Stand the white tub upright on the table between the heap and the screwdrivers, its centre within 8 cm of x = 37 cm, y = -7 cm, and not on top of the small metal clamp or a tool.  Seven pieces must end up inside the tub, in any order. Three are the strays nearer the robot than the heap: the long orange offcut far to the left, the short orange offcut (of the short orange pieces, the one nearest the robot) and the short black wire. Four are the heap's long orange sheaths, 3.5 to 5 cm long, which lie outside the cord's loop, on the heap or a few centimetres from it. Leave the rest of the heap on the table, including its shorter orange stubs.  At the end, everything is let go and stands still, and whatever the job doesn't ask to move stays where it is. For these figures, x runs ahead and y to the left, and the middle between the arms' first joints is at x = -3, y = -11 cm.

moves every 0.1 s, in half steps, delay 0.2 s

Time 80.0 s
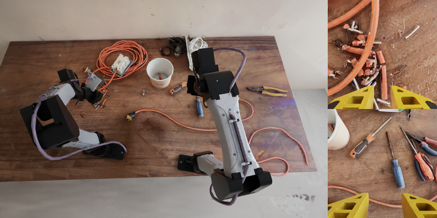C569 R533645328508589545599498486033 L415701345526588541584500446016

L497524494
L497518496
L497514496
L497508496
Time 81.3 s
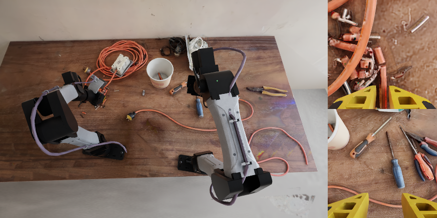C569 R533645328508589545599498486033 L415706344524589539585500447012

hold
L500498500502500500488
L500498500502500500488
L500498500502500500495
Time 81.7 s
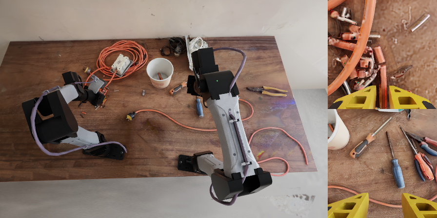C569 R533645328508589545599498486033 L415706344524589539585500447006

L500498500502500498495
L500498500500500498495
L498494502502500500495
L499488504504500501495
L497478509509500503495
L496468511513500504495
L497450509504500501495
L500436502495500497495
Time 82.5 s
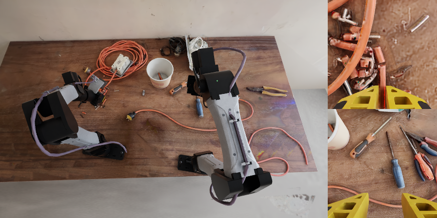C569 R533645328508589545599498486033 L414705344523588541585503447006

L496444513
L487452531511500502495
L490470524509500503495
L495476517506500501495
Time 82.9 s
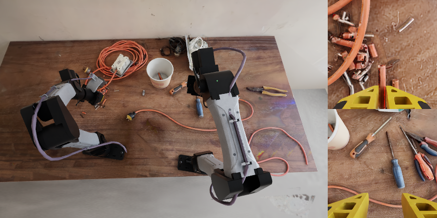C569 R533645328508589545599498486033 L415700343525590537585498447006

L493476519506500501495
L493476519506500501495
L495480515506500501495
L497488509
